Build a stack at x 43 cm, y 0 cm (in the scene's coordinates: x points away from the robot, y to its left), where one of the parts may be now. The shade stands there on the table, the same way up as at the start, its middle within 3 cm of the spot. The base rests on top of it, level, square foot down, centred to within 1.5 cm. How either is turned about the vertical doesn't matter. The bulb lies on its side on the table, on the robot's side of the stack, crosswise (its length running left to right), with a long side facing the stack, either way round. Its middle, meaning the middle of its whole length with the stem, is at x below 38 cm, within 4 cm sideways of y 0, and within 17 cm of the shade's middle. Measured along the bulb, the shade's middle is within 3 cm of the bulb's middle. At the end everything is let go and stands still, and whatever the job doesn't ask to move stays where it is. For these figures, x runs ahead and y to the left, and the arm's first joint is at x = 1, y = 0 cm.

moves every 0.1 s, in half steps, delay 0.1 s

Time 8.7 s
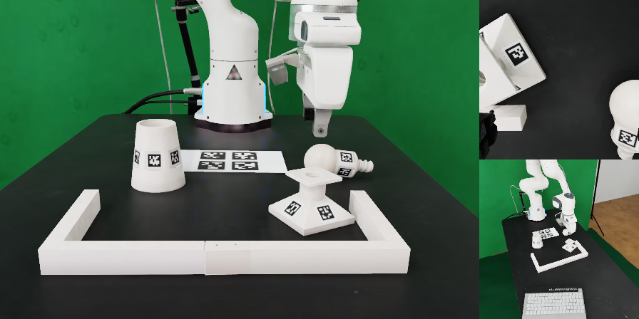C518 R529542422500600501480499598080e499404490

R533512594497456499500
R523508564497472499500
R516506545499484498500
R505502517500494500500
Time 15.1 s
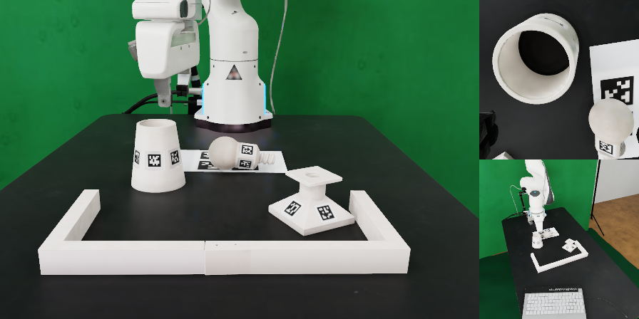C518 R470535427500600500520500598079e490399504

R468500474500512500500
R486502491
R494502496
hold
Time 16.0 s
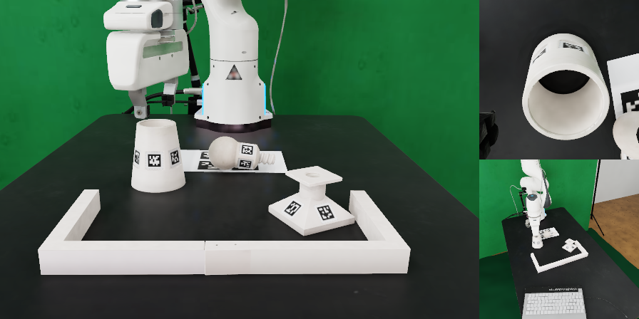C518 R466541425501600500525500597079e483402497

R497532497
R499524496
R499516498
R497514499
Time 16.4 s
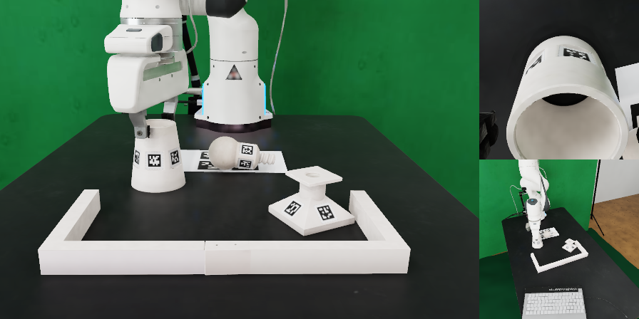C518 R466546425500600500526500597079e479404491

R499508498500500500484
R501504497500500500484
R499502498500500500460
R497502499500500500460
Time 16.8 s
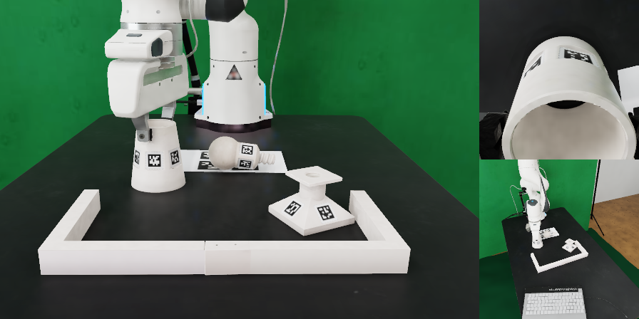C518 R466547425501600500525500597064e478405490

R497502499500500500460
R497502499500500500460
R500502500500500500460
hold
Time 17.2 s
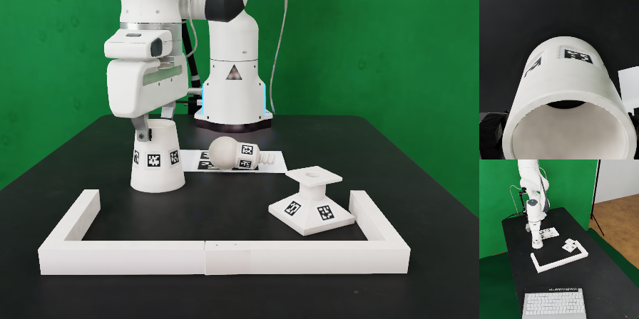C518 R466547425500600500525500597064e479404492

hold
R506480498
R510460498
R546440491500510500490
R578440486501520502490
R615468476500532500490
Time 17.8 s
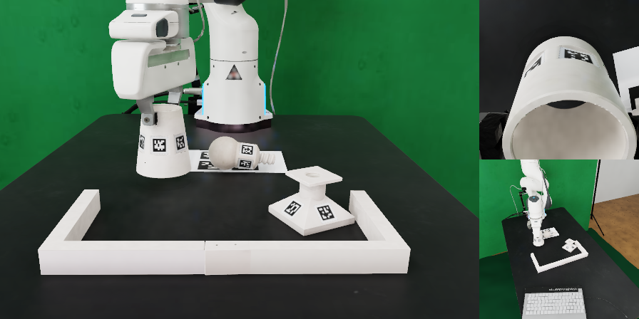C518 R474538422500600500532500595064e485402495

R623490473500540500490
R604516476500532500490
R584526478500524500490
R546536486500516500490
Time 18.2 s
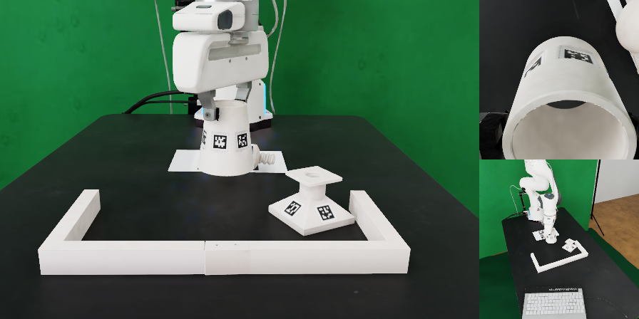C518 R497539418500600500554500584064e489403493

R526536490500506500490
R509528494
R507520495
R504514499
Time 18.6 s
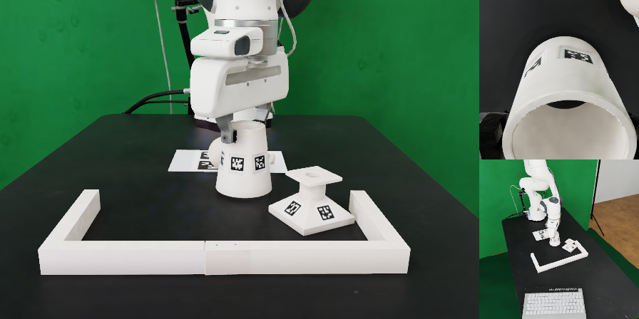C518 R501546417501600501557499582064e487406486

R501510497
R499504498
hold
hold
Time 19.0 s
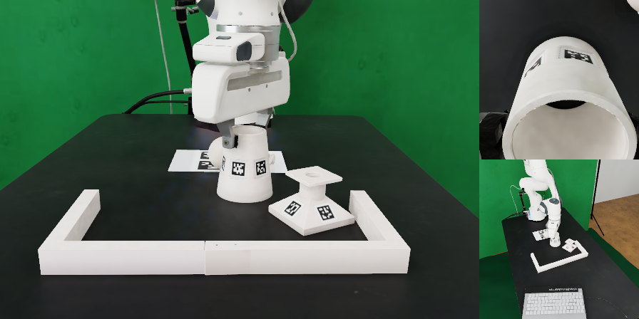C518 R501547416500600500557500582064e486407484

hold
R500502500500500500517
R500502500500500500517
R500502500500500500513
hold
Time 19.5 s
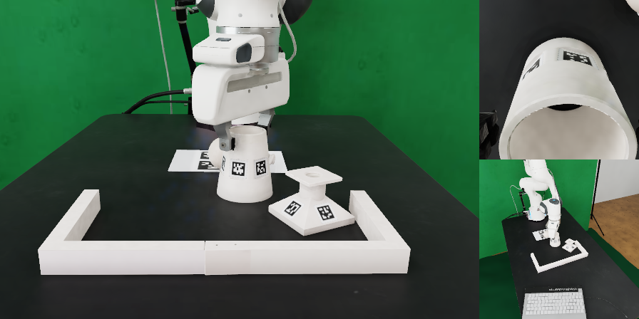C518 R501548416500600500557500582079e486407484

hold
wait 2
R503482497
R507464495
R527450476500512500500
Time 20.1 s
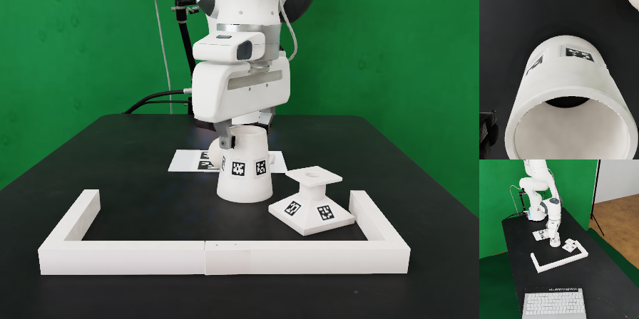C518 R502543415500600500558500581079e488406486

R542452460502524499500
R567476435502540499500
R579496422502554499500
R576516425500546500500
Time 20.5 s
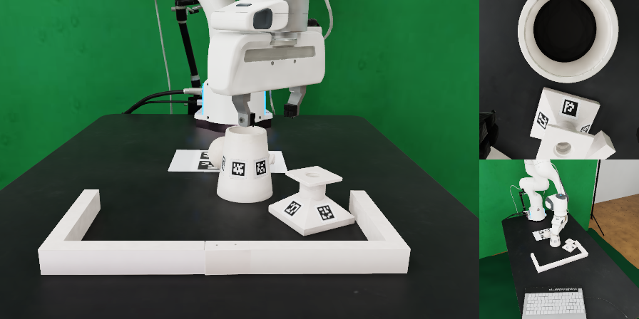C518 R516538402500600500580500559079e491407484

R560520435500534500500
R533520459500520500500
R520524475502508499500
R505516491
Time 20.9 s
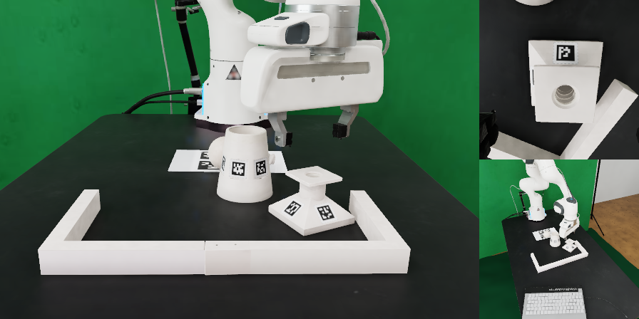C518 R523542394500600501588499548079e492412475

R500504496
hold
hold
hold
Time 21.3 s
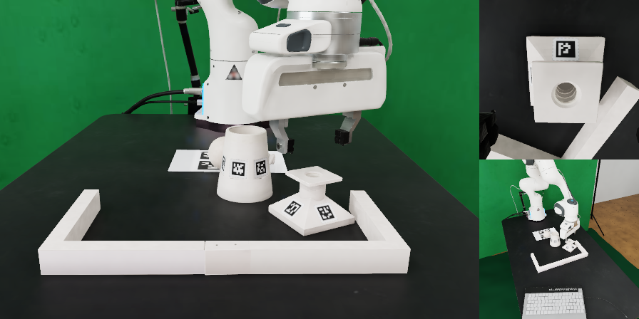C518 R523543394500600501588499548079e492414472

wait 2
R500520500
R500540500
R499554498
R500550496
R500532496
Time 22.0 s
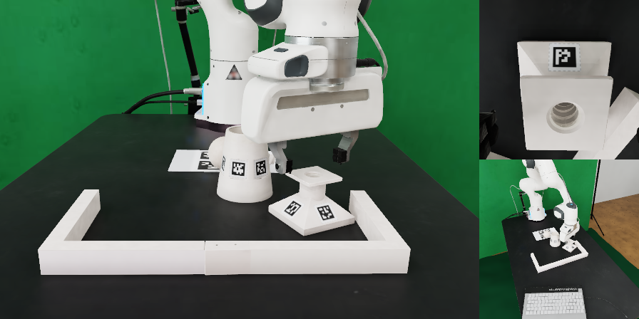C518 R523551394501600501588499548079e492417469

R501524497
R499516498
R499514496
R501508497499500503474
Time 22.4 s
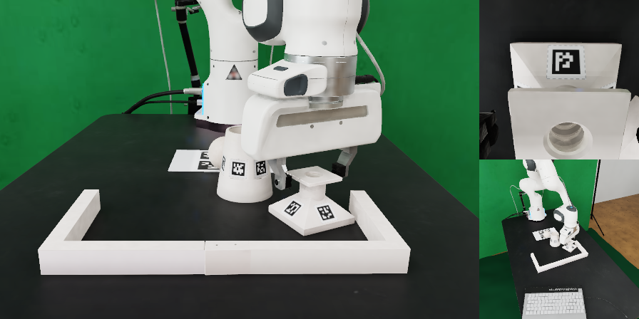C518 R523555394501600501588499548079e493419466

R501504497499500503474
R502502499500500500460
R497502499500500500460
R497502499500500500460
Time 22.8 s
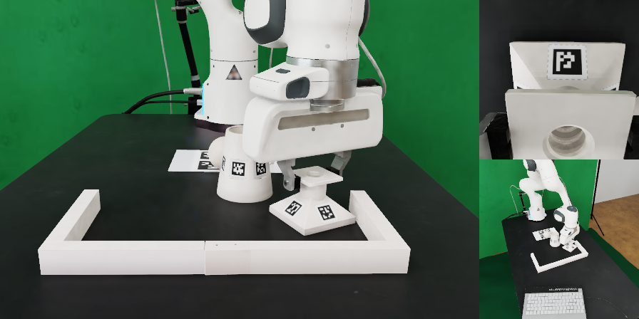C518 R523555394500600500588500548054e493420466

R502502499500500500460
R502502499500500500460
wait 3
R500484500
R500464500
R497424503
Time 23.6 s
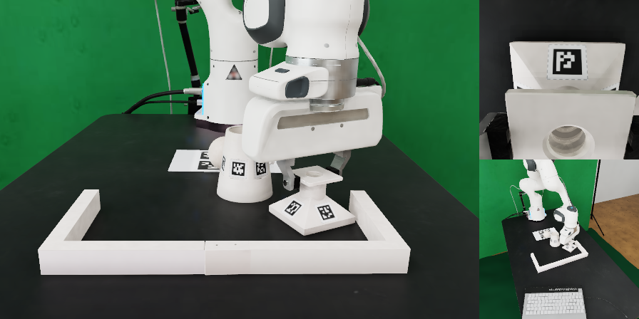C518 R523553394500600500588500548054e493417469

R493396509
R484382519
R476382527
R462406541
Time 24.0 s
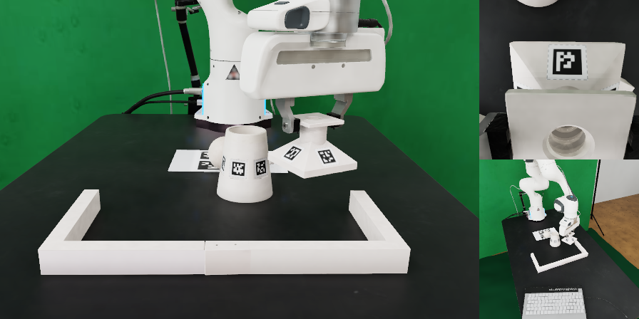C518 R521531396500600500588500548054e493407483

R453428551
R441474564
R433498570
R441520562
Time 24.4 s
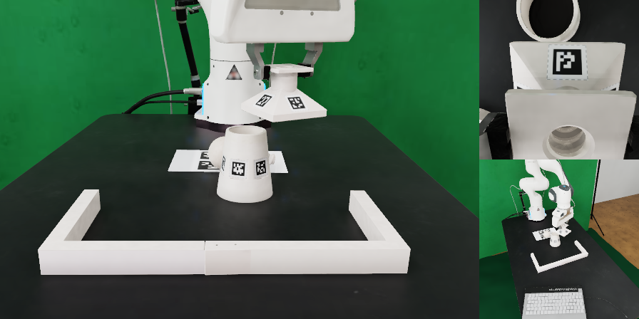C518 R509522408500600501588500548054e495400499

R452522551
R470524533
R479522523
R489520511
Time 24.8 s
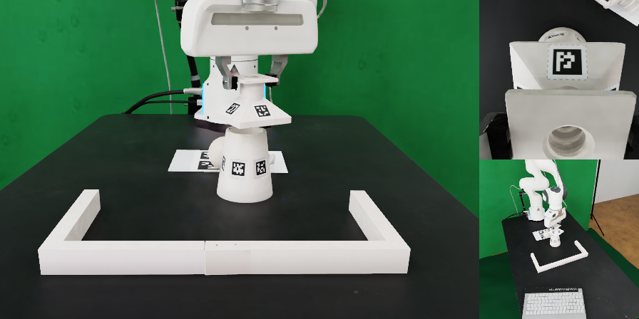C518 R502528415500600500588500548054e495399502

R494518507
R494514502
R496510501
R498504501
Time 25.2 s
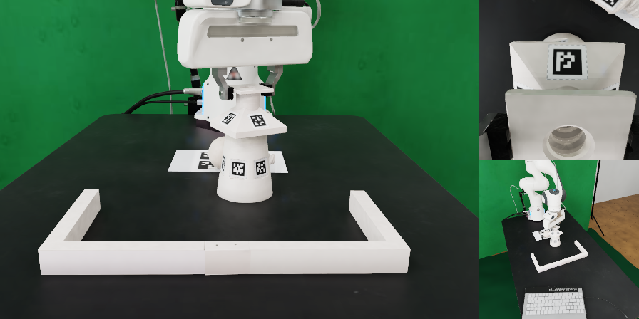C518 R501531416500600500588500548054e494400500

hold
hold
hold
R498502501500500500527
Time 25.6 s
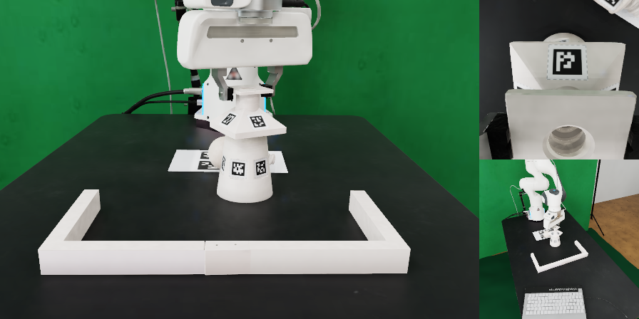C518 R501531416500600500588500548056e494400500

R498502501500500500527
R498500501500500500521
R500496500
R500494500
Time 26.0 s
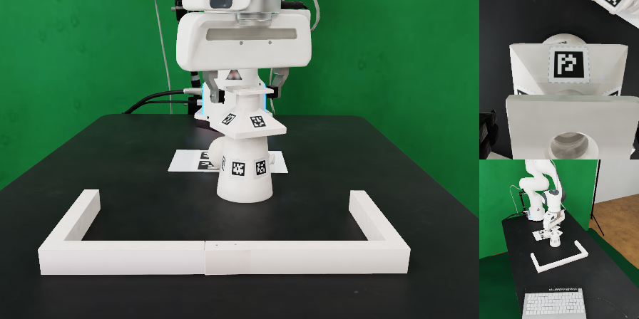C518 R501531416500600500588500548079e494400500

R501496502
R500482500
R500470500
R501440502
